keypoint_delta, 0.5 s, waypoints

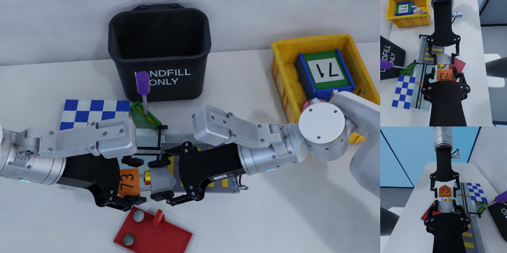R -46 599 259, -91 39 -10, -12 -5 99, 46. L -87 592 254, 67 73 13, 12 7 -99, 55. Camera 744, 0 86 51, 100 0 0

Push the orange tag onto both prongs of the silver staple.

R535512501493505577511509487 L479486496501501497498501506
